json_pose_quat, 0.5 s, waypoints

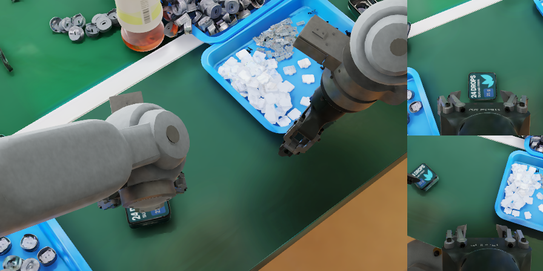R 388 -188 112, 29 12 -95, 38 -92 1, 60. L 450 42 70, 29 -10 -95, -36 -93 -1, 79. Camera 36 217 954, 43 -30 -85, -57 -82 0
{"right": {"position": [0.388, -0.188, 0.112], "rotation": [0.028, -0.968, -0.194, -0.156], "gripper": 0.060}, "left": {"position": [0.450, 0.042, 0.070], "rotation": [0.023, 0.971, -0.182, 0.153], "gripper": 0.079}}

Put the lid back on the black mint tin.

{"right": {"position": [0.388, -0.187, 0.112], "rotation": [0.030, -0.968, -0.194, -0.155]}, "left": {"position": [0.417, 0.050, 0.106], "rotation": [0.026, 0.970, -0.186, 0.155], "gripper": 0.080}}
